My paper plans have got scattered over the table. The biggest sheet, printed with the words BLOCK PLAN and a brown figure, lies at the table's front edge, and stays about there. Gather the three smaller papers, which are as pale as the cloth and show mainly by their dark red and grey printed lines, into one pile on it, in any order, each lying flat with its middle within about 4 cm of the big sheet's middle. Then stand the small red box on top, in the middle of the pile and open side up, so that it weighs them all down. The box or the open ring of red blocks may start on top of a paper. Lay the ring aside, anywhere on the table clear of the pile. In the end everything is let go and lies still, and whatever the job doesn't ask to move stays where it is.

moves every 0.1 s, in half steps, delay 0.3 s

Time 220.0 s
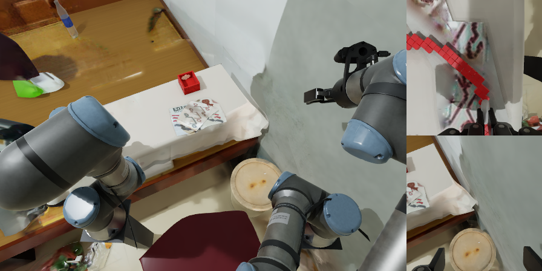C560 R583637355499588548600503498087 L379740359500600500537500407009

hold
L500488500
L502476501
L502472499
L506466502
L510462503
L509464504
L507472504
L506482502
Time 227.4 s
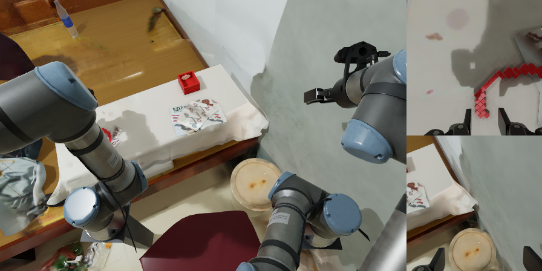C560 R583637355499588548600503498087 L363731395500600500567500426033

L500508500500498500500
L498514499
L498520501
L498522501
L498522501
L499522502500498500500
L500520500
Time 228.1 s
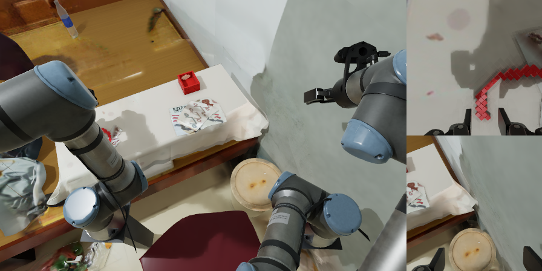C560 R583637355499588548600503498087 L363732395500600500568500426033

L500518500
L500516500
L500516500
L500512500
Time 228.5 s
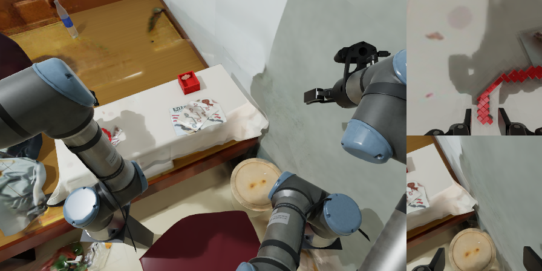C560 R583637355499588548600503498087 L362735396500600500568500427033

L500512500
L501510498
L501510498
L501510498
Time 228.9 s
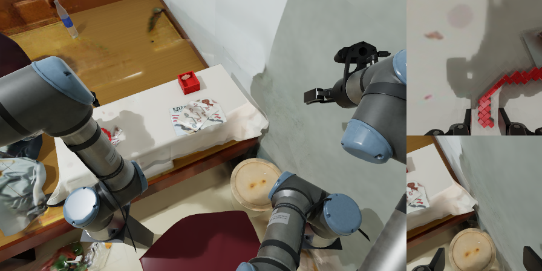C560 R583637355499588548600503498087 L362737396500600500568500427033

L501510498
L501510498
L501510498
L501510498
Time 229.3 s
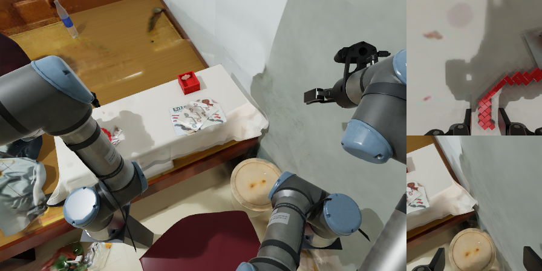C560 R583637355499588548600503498087 L362738396500600500568500427033

L501510498
L501510498
L501510498
L501508498
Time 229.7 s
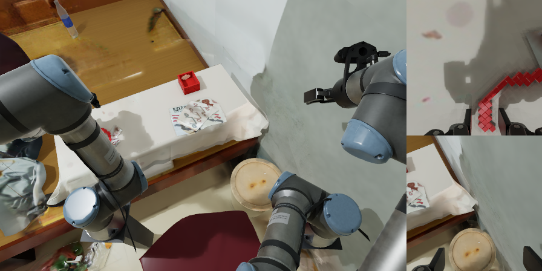C560 R583637355499588548600503498087 L362739396500600500568500427033

L501506498
L501504498
L501504498
hold
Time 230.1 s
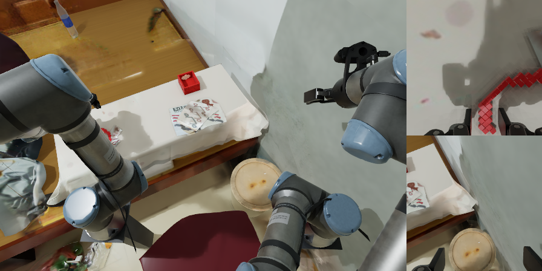C560 R583637355499588548600503498087 L362740396500600500568500427033

hold
hold
hold
hold
hold
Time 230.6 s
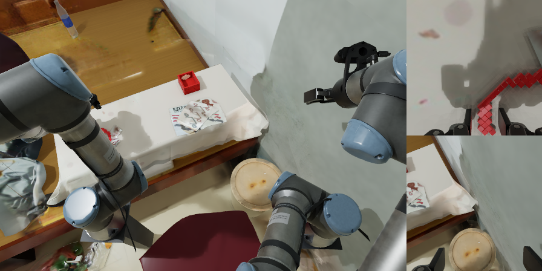C560 R583637355499588548600503498087 L362740396500600500568500427033

L500498500500498500466
L500498500500498500466
L500498500500498500466
hold
L500498500500500500482
L500500500500500500488
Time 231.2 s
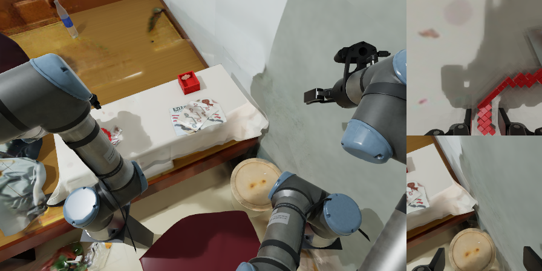C560 R583637355499588548600503498087 L362740396500600500569500427018

L499500502500500500488
L499500502500500500488
hold
hold
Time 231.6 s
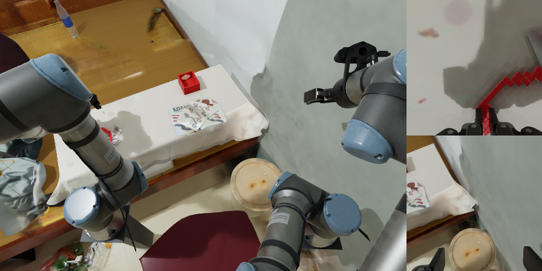C560 R583637355499588548600503498087 L362740396500600500569500428012

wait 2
L502490501
L502476501
L502472501
L506462502
L508458502
L510460503
L508470502
L506480502
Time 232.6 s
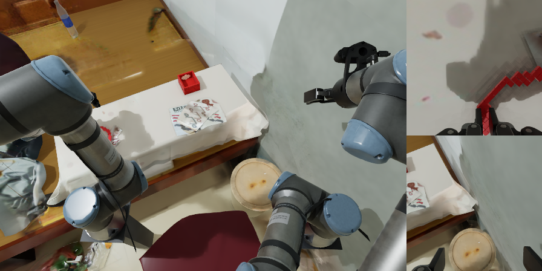C560 R583637355499588548600503498087 L363737396500600499569500428012

L504488501
L502494501
L500496500
hold
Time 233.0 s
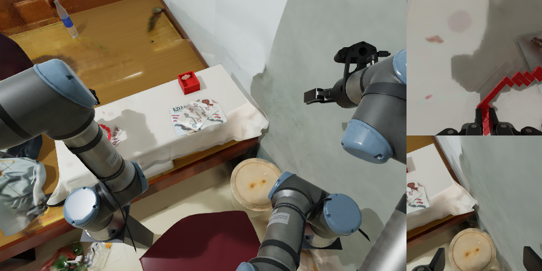C560 R583637355499588548600503498087 L363734396500600499569500428012

hold
hold
hold
hold
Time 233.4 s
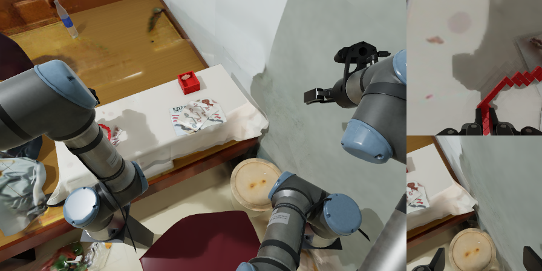C560 R583637355499588548600503498087 L364733396500600500569500428012

L459506529
L385520578
L346530600
L364528587
L401522561
L444516533
L473510516
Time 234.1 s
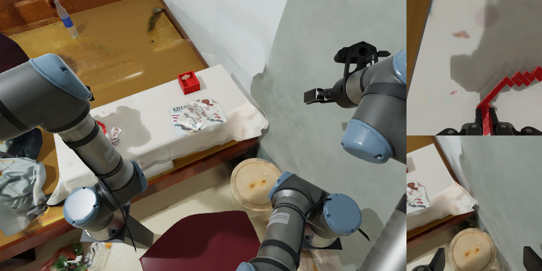C560 R583637355499588548600503498087 L354734403500600500569500428012

L488506507
L495504503
hold
hold
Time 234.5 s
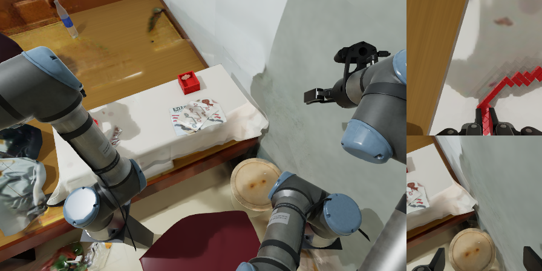C560 R583637355499588548600503498087 L345736409500600500569500428012

hold
hold
L502502499
L502504499
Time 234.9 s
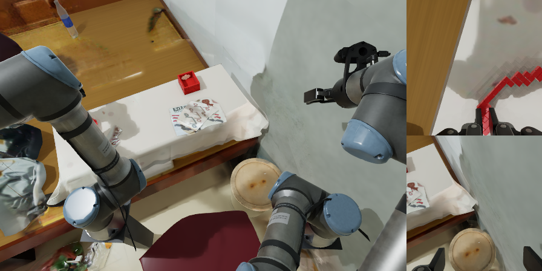C560 R583637355499588548600503498087 L344737409500600500569500428012

L502506499
L501508498
L500510500
L500510500
L500510500
L500510500
L500510500
L500510500
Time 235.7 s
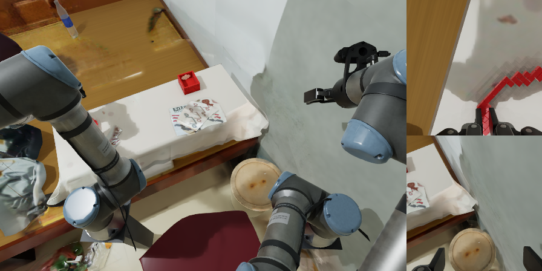C560 R583637355499588548600503498087 L344738409500600500569500428012

L500508500
L500508500
L500508500
L500508500
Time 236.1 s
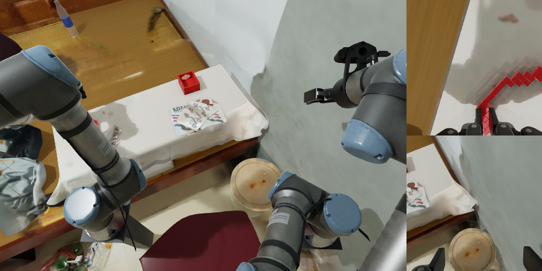C560 R583637355499588548600503498087 L344739409500600500569500428012

L500506500
L501504498
hold
hold
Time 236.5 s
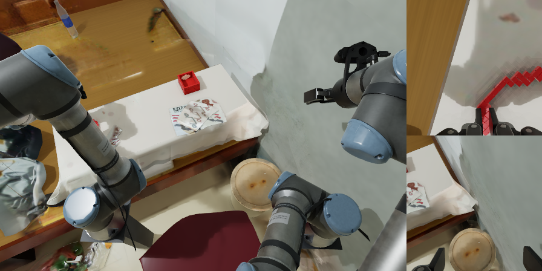C560 R583637355499588548600503498087 L344740409500600500569500428012

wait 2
L500498500500500500522
L500496500500500500522
L499484502500500500522
L499472502500500500522
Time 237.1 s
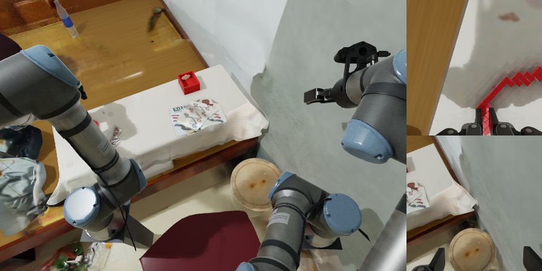C560 R583637355499588548600503498087 L344740409500600500569500428012

L499460502500500500512
L499454504
L499450502
L499458502
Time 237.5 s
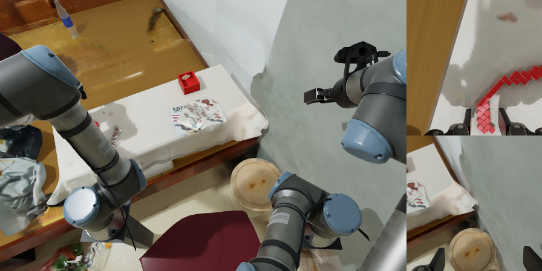C560 R583637355499588548600503498087 L344739409500600499569499428034

L499470502
L499480502
L499488502
L499492502
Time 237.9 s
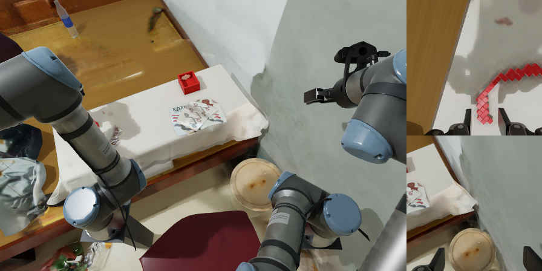C560 R583637355499588548600503498087 L344734409500600499569499428033

L499494502
L499496502
hold
hold
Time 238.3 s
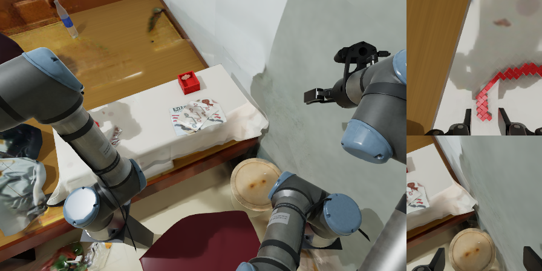C560 R583637355499588548600503498087 L344732409500600499569499428033

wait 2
L522496487
L575484449500498500500
L647478396500496500500
L713480340500494500500
L684486358500494500500
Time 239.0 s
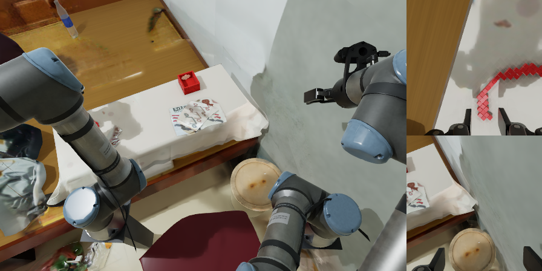C560 R583637355499588548600503498087 L345731408500600500569500428033

L703502332500494500500
L691518329500494500500
L647520363
L619522384
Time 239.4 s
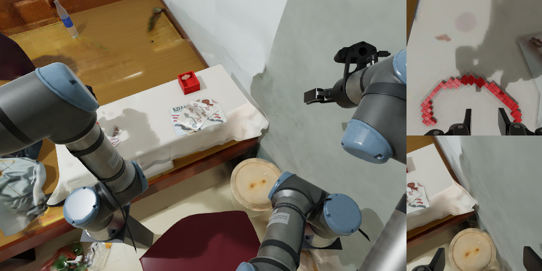C560 R583637355499588548600503498087 L368728392500600500571500429033

L575518425
L545512454
L524508473
L512506487
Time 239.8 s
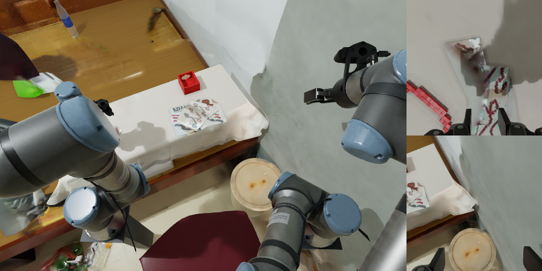C560 R583637355499588548600503498087 L384730377500600500572500431033

L506504493
L503502497
hold
hold
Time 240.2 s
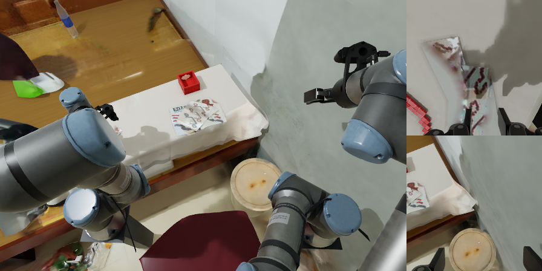C560 R583637355499588548600503498087 L388731373500600500572500431033

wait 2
L500508500500498500500
L500512500
L500518500
L500520500
L500520500
L502520501
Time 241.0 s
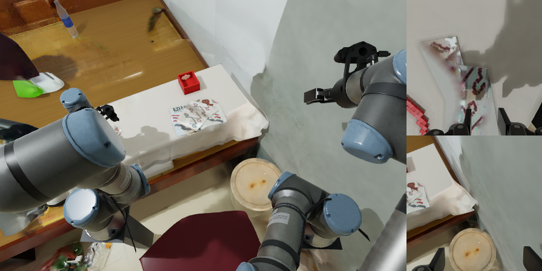C560 R583637355499588548600503498087 L388732373500600500572500431033

L502518501500498500500
L502516501
L501514498
L500512500
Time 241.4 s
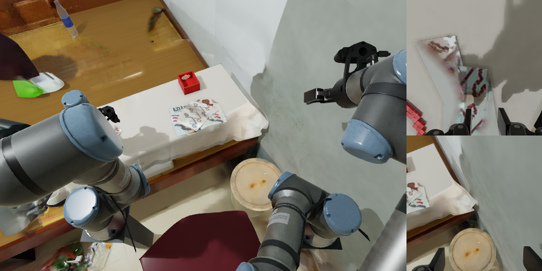C560 R583637355499588548600503498087 L388734373500600500573500431033

L500512500
L500510500
L500510500
L500510500
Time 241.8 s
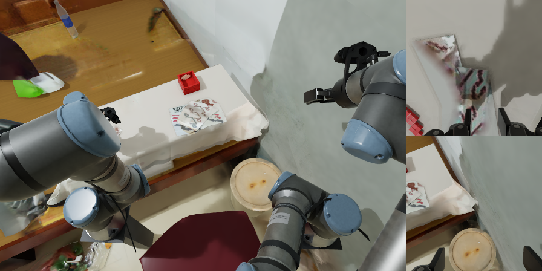C560 R583637355499588548600503498087 L389736372500600500573500432033

L500508500
L500508500
L500508500
L500508500
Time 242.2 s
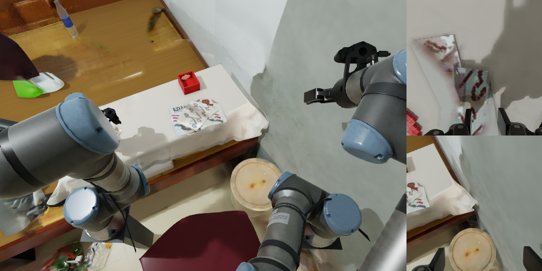C560 R583637355499588548600503498087 L389737372500600500573500432033

L500510500
L500510500
L500510500
L500508500
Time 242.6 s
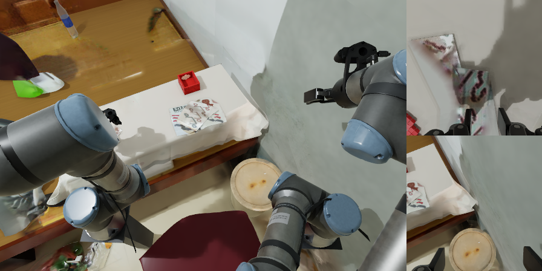C560 R583637355499588548600503498087 L389738372500600500573500432033

L500506500
hold
hold
hold
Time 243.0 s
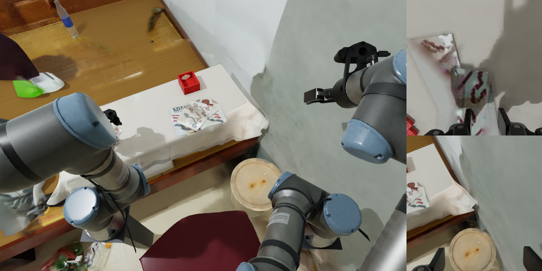C560 R583637355499588548600503498087 L389739372500600500573500432033

hold
hold
L500500500500500500466
L500500500500500500466
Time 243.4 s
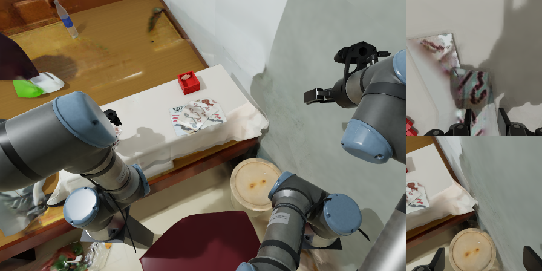C560 R583637355499588548600503498087 L389740372500600500573500432033

L500500500500500500466
hold
L500500500500500500482
L500500500500500500492
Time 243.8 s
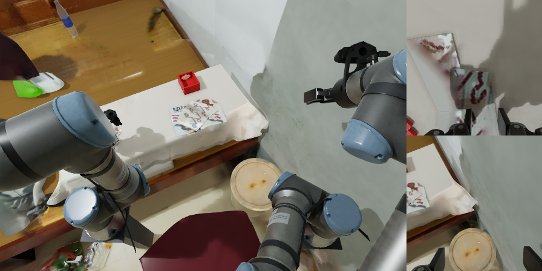C560 R583637355499588548600503498087 L389740372500600500573500432026

L500500500500500500492
L500500500500500500492
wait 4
L501488502
L503476503
L503468503
L509462506
L514460508
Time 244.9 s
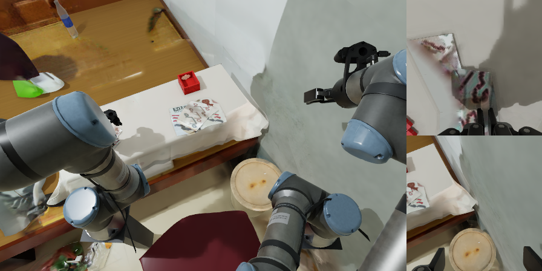C560 R583637355499588548600503498087 L389739372500600500573500432009

L520458509
L518466509
L513476507
L507484504
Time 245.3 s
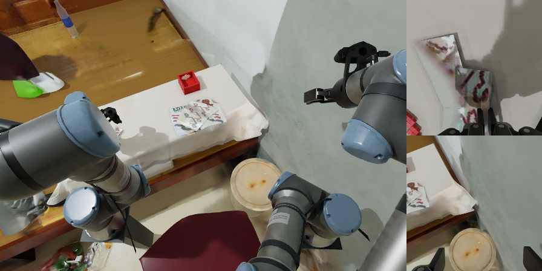C560 R583637355499588548600503498087 L390735373500600500573500432009

L503490503
L501494502
L499496502
hold
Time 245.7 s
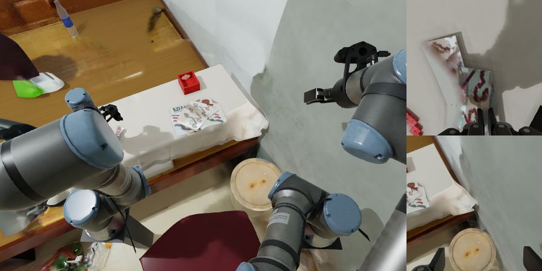C560 R583637355499588548600503498087 L392732373500600500573500432009

hold
hold
hold
hold
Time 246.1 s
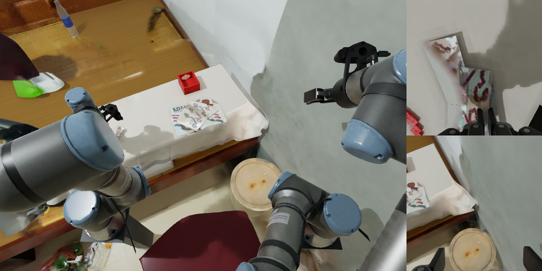C560 R583637355499588548600503498087 L392732374500600500573500432009

L501500502
L504498509500496500492
L510496519500494500492
L518492534500488500492
L527490548500484500492
L538488561500480500492
L549486575500476500492
L562484586500472500492
L576484596500470500492
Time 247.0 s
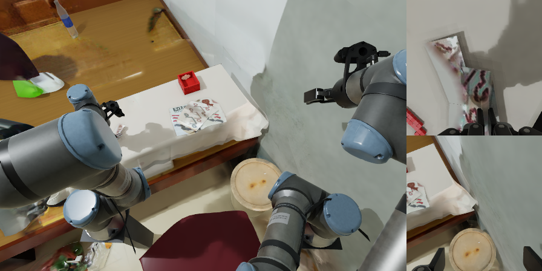C560 R583637355499588548600503498087 L393731377500600500576500435009

L593484605500466500492
L608488609501464498492
L624490611501462498492
L641494611499460498492
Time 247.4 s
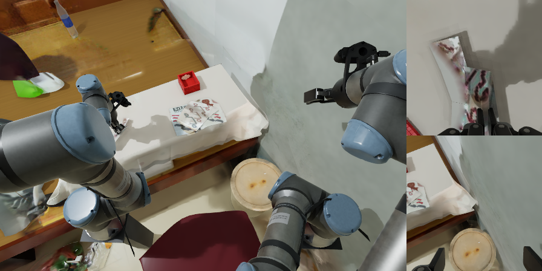C560 R583637355499588548600503498087 L400729387500600500583500444009

L658498607498458499492
L674502603498458499492
L686506594500458500492
L697510584500458500492
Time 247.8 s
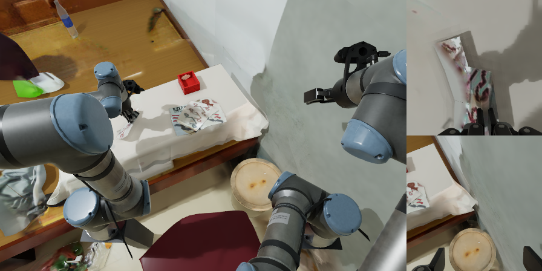C560 R583637355499588548600503498087 L414727401500600500591500458009

L705516572500458500492
L710520559500458500492
L711522547500460500492
L708526533500462500492
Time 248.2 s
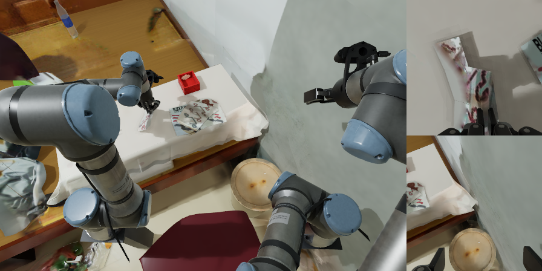C560 R583637355499588548600503498087 L436727413500600500597500474009

L701526521498464499492
L690528510498466499492
L674528500498470499492
L655526493500474500492
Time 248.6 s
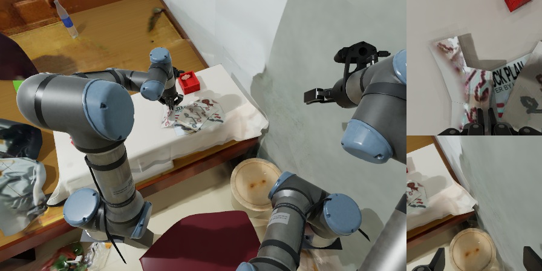C560 R583637355499588548600503498087 L460729420500600500600500491009

L633524489500478500492
L606520488500482500492
L577516489500488500492
L550510492500492500492
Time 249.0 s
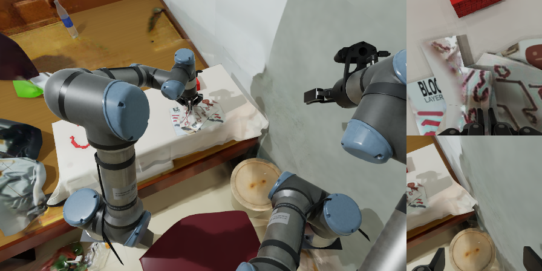C560 R583637355499588548600503498087 L482732421500600500600500504009

L528508495
L515506498
L507504498
L502504499
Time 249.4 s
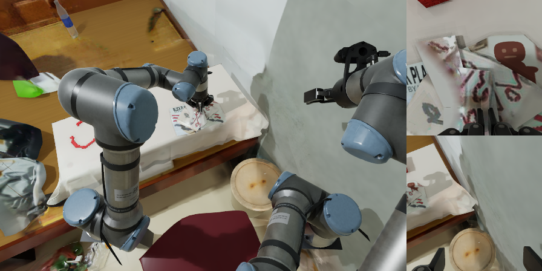C560 R583637355499588548600503498087 L492734419500600500600500510009

hold
hold
hold
L500500500500500500525
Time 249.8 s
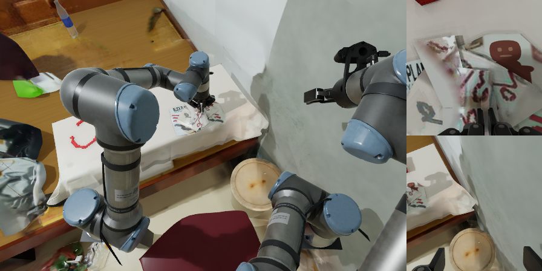C560 R583637355499588548600503498087 L493734419500600500599500511009

L500498500500500500525
L500484500500500500525
L500472500500500500525
L500460500500500500514
L500458500
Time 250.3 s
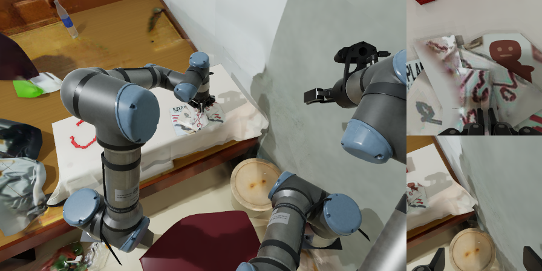C560 R583637355499588548600503498087 L493735419500600500599500511020

L500468500
L500478500
L500486500
L500490500
